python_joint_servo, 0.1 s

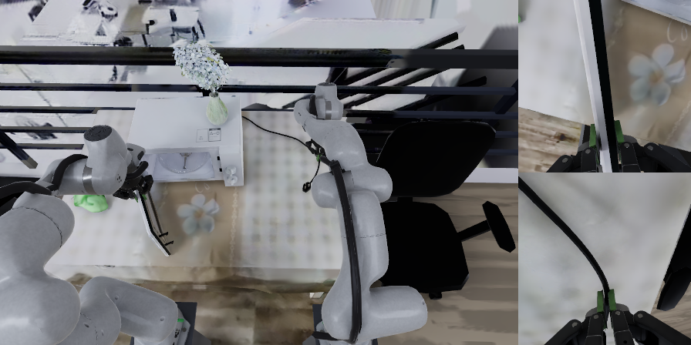R joints 7 62 -9 -53 7 94 -2, 687 -281 60, -36 -3 -93, 5 -100 1, 7. L joints -16 -29 29 -151 17 124 -25, 376 397 247, -1 0 -100, 44 -90 -1, 22. Camera -140 -28 1201, 55 1 -84, 2 -100 0
right.servo_j([0.129, 1.086, -0.162, -0.924, 0.130, 1.640, -0.028])
right.gripper.move(0.007)
left.servo_j([-0.287, -0.505, 0.506, -2.630, 0.294, 2.158, -0.436])
left.gripper.move(0.022)

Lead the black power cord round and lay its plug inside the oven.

right.servo_j([0.170, 0.985, -0.159, -1.111, 0.150, 1.732, 0.020])
right.gripper.move(0.000)
left.gripper.move(0.000)
